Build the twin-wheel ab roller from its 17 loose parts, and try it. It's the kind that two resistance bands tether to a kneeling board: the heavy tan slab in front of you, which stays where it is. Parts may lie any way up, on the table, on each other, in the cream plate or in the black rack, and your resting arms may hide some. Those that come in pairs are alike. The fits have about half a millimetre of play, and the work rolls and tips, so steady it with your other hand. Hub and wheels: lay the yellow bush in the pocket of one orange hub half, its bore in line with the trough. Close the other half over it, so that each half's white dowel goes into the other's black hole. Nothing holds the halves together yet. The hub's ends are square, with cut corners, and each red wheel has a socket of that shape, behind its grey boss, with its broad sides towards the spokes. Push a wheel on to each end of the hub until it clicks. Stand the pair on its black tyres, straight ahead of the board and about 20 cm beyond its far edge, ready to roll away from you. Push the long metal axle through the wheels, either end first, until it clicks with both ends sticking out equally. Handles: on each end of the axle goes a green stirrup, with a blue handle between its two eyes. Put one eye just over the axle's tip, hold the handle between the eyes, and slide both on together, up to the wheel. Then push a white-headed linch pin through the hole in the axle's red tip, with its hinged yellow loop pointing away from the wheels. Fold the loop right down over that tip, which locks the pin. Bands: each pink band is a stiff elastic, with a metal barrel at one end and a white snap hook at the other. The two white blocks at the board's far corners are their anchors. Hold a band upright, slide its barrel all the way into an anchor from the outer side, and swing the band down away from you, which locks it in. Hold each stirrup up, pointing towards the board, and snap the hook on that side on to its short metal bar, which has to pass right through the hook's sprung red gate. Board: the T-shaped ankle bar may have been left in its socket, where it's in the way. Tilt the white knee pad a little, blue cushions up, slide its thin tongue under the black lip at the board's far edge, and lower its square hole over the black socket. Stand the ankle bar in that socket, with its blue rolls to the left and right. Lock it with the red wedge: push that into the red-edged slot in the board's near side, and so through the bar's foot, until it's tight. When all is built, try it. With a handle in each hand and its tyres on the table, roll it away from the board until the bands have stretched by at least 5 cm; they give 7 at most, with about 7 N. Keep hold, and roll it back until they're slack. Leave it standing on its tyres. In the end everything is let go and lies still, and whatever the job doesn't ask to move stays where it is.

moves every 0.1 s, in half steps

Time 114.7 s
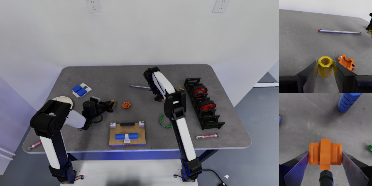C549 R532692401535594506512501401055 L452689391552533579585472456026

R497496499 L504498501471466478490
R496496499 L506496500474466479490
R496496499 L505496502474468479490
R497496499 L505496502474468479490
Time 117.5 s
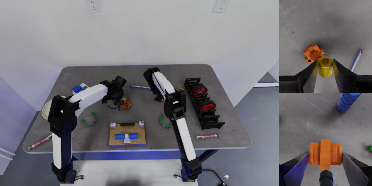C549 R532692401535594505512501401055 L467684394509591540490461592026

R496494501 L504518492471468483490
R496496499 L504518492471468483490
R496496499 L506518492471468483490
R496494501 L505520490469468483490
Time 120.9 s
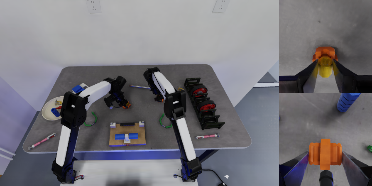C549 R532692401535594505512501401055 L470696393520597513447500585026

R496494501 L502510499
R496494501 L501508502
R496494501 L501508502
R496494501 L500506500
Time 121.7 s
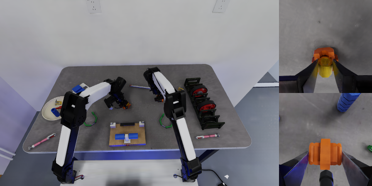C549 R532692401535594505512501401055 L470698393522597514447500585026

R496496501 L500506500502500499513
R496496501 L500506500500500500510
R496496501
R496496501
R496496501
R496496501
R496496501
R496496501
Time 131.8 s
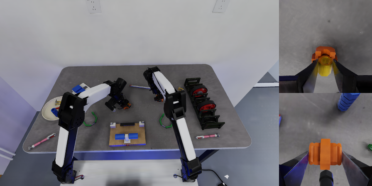C549 R532691401534594506511502401055 L470697393520596519429501570026

L502506499
L500508500
L500508500
L500508500
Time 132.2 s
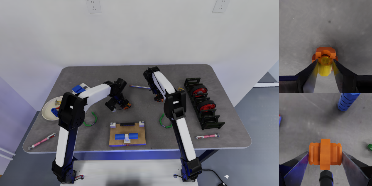C549 R532691401534594506511502401055 L470697393520596519429501570026

L500508500
L500508500
L500506500
L500506500
L500506500
L500506500
L500506500
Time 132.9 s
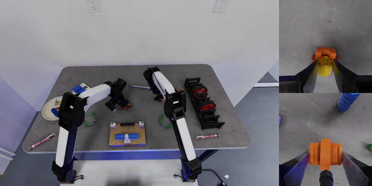C549 R532691401534594506511502401055 L470698393521596519429501570026

L500504500
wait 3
L500502500
L500504500
L500504500500500500514
L500502500500500500511
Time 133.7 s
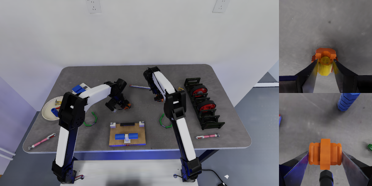C549 R532691401534594506511502401055 L470698393520596519429501570031

L500502500500500500508
hold
hold
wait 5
R495498498500492500490 L497488497
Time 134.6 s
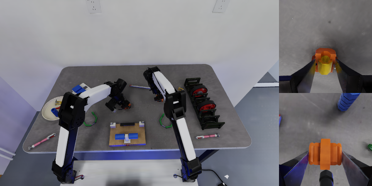C549 R532692401534594505512502401055 L470698393520596519429501570035

R489498498502484499490 L494476494
R478494499504470499490 L485460488503506501500
R472486503508460499490 L479444488505510502500
R470486504508456499490 L468450488511520507500
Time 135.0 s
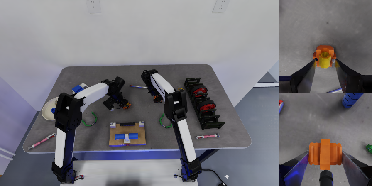C549 R528692399533594512529502404055 L468692391520596520432499573035

R470488506508454499490 L461462484515530512500
R472488505509454497490 L457466485515536514500
R470488506509454497490 L458464489518538515500
R468486507510454499490 L458464489520538514500
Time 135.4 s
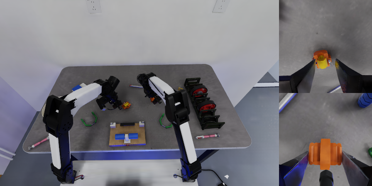C549 R522691398528593523555503417055 L460686388517595524449488585035

R468486507508454499490 L460466488520538514500
R468486507508454499490 L459466491520538514500
R466488505509454501490 L459464491520538514500
R463486504509454501490 L459464491520538514500
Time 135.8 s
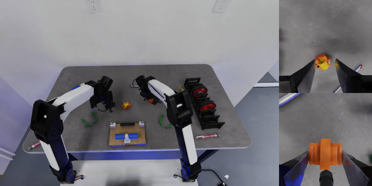C549 R517691397522593531576504436055 L453680384517594530471476593035

R462486507509454501490 L459464491520538514500
R461486505509454501490 L459464491520538514500
R463486504509454501490 L459462491520538514500
R461484505510452503490 L461462490520538514500
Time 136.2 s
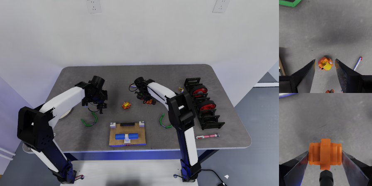C549 R511690396512592538591505460055 L446675382516592535495465594035

R461484505510452503490 L463464490520538514500
R460484505510452503490 L463464490520540514500
R459484504510454503490 L463462490520540514500
R459482504510454503490 L463462490522540514500
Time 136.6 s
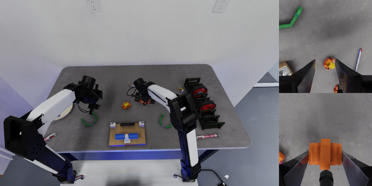C549 R506690396502591541599505484055 L439670379518590540516458589035

R459482504510452503490 L462462488520540514500
R459482504510452503490 L463462490520538514500
R459482504510452503490 L464464487519538512500
R458482502511452502490 L473470488517532511500
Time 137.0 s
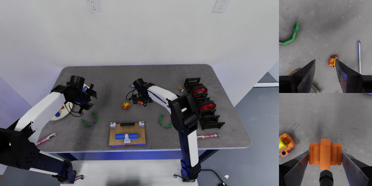C549 R499689395489591541599505516055 L432664376521587545540450577035

R458482502511452502490 L480476490514526510500
R456482502510452503490 L490484495508516506500
R458480502510452505490 L496488499505508502500
R458480502510454505490 L501490502504504501500
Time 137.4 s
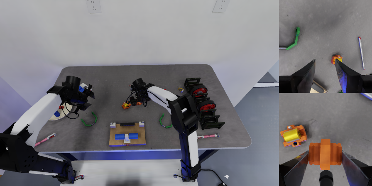C549 R493688393478590538590504543055 L430663374523586545548450572035

R460482501510456505490 L499488503
R467484503508468506490 L499488504
R472488503508474504490 L499488504
R472494505506476504490 L499488504
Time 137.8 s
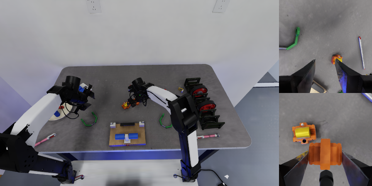C549 R489688393471589535581503559055 L430663374523586545548450572035

R472496503506476504490 L499488503
R480494503506482504490 L499488504
R485496505506488506490 L501490504
R486500507504492507490 L501490504
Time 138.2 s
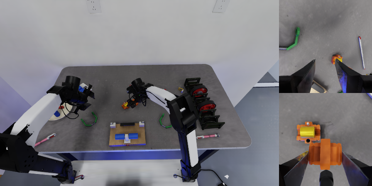C549 R487689392468589533575503566055 L430663374523586545548449572035

R486502507504494507490 L501490504
R487498506504496505490 L499490504
R490492508504496505490 L499490504
R490490508504496507490 L501490504
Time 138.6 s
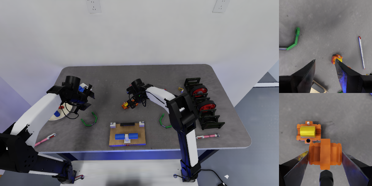C549 R487690392468589532574503567055 L430663374523586545548449571035

R489490506504496507490 L501490504
R490490508504498507490 L499490503
R490488508504498507490 L499492503
R490488508504498507490 L501492504
R490488508504498505490 L501492504
R490488508504498505490 L501492504
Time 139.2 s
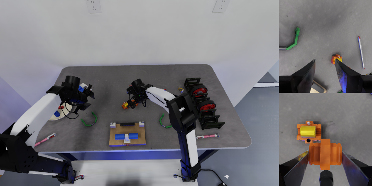C549 R487690392467589532574503567055 L430662374523586546548449571035

R490488508504498505490 L501492502
R492490507504498505490 L501492502
R492492507504498505490 L501494504
R492492507504498505490 L501494502
R489490506504498505490 L501494502
R491490505504498505490 L501494504
R491492505504498505490 L501494504
R492492507504498505490 L501494502
R490490508504498505490 L501494502
R490490508504498505490 L501494504
R492490507504498505490 L501494504
R491492505504498505490 L501494502
R491492505504498505490 L501494502
R481492506504498505490 L501494504
R471492508504498507490 L501494504
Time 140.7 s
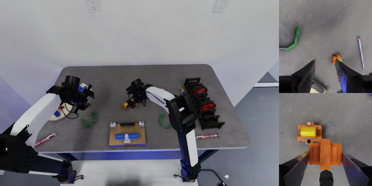C549 R486690392467589532574503567055 L430662374523586546548449571035

R459496510504498505490 L501494502
R453498510504500505490 L501494502
R465496508504500505490 L501494504
R473496507504500505490 L501494504
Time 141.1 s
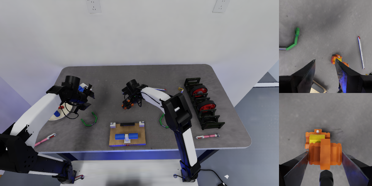C549 R480691393467589532573503568055 L430662374523586546548449571035

R474494511504500505490 L501494502
R472494510504500505490 L501494502
R473494507502500506490 L501494504
R481492506 L501494504
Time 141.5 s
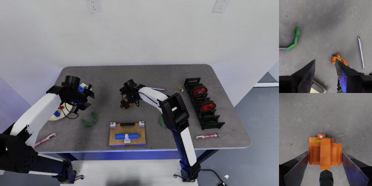C549 R476692393467588533573503568055 L430662374523586546548449571035

R481494506 L501494502
R479494507 L501494502
R477494506 L501494504
R481494506 L501494504
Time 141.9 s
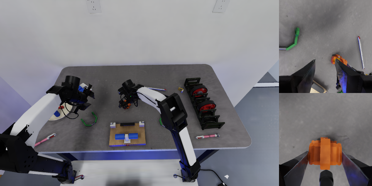C549 R474692393466588532573503568055 L430662374523586546548449571035

R486494507 L501494502
R490492508 L501494502
R491492505 L501494504
R491492505504500505490 L501494504
R491492505504500505490 L501494502
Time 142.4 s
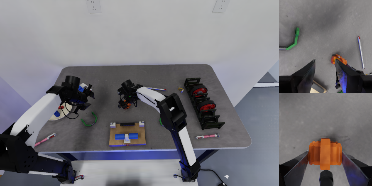C549 R473692393467589532574503568055 L430662374523586546548449571035

R492490507504500505490 L501494502
R490488508504500505490 L501494504
R490488508504500505490 L501494504
R490490508504498505490 L501494502
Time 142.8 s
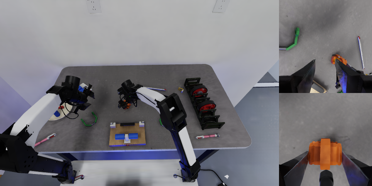C549 R473692393467589532574503568055 L430662374523586546548449571035

R492492507504498505490 L501494502
R492492507504498505490 L501494504
R492492507504500505490 L501494504
R491492505504500505490 L501494502
R492490507504500505490 L501494502
R490490508504498505490 L501494504
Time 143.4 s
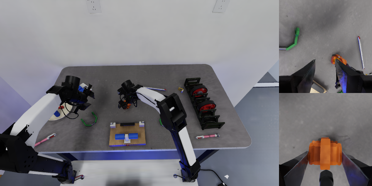C549 R474692393467589532574503568055 L430662374523586546548449571035

R490488508504498507490 L499494504
R490490508504498507490 L501494502
R490490508504498505490 L501494502
R490488508504500507490 L501494504
R490488508504500507490 L501494504
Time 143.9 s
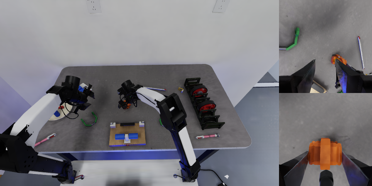C549 R473693393467589533574503568055 L430662374523586546548449571035

R490490508504498505490 L501494502
R490486508504498505490 L501494502
R490486508504498505490 L501494504
R491490505502500506490 L501494504
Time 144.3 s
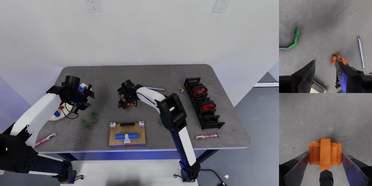C549 R473692394467589533574503568055 L430662374523586546548449571035

R491490505504500505490 L501494502
R491492505504498505490 L501494502
R492492507504498505490 L501494504
R490490508504498507490 L501494504
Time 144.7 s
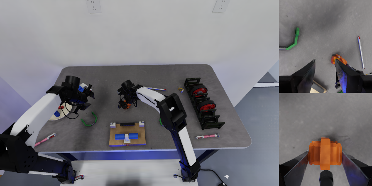C549 R473692393467589532574502568055 L430662374523586546548449571035

R490488508504500507490 L501494502
R490488508504500505490 L501494502
R490488508504498505490 L501494502
R490488508504498505490 L501494504
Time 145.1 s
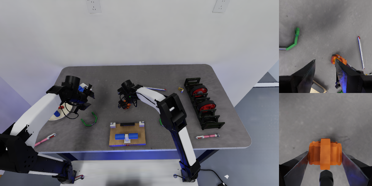C549 R473692393467589533574502567055 L430662374523586546548449571035

R491490505502498506490 L501494504
R491490505502500506490 L501494502
R491492505502500506490 L501494502
R492490507504498505490 L501494502
R492490507504498505490 L501496502
R489490506504498505490 L501496502
R491492505504500505490 L501494502
R492492507504500505490 L501496502
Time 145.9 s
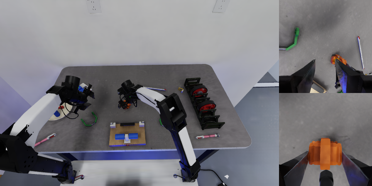C549 R473692393467589533574502567055 L430662374523586546548449571035

R490490508504498507490 L501496502
R490488508504498507490 L501494502
R490488508504498507490 L501494502
R490488508504498507490 L501496502
R490488508503500508490 L501496502
R490486508503500508490 L501496502
R490494508504498505490 L501494502
R490502508504498505490 L501494502
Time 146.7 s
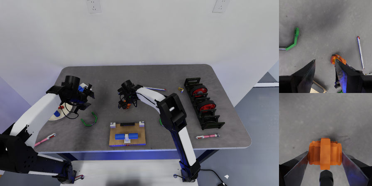C549 R473693393467589533574502567055 L430662374523586546548449571035

R490504508504498507490 L501496502
R492502507503498508490 L501496502
R492500507 L501496502
R492498507 L501496502
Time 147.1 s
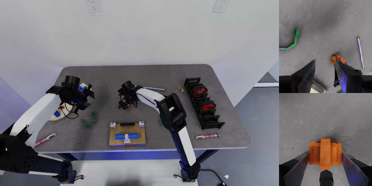C549 R473694393466588533574503568055 L430662374523586546548449571035

R494504506 L501496502
R494508506
R493506504
R495512504
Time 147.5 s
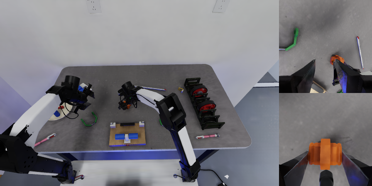C549 R473695394466588533574503568055 L430662375523585547549448570035

R495512504
R494504506
R496502506
R495502504
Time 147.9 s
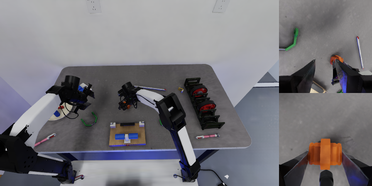C549 R473696394465588533573504568055 L430662375523585547549448570035

R495502504
R497502503
R497502503
R497502503
R497502503
R497502503
R497502503
hold
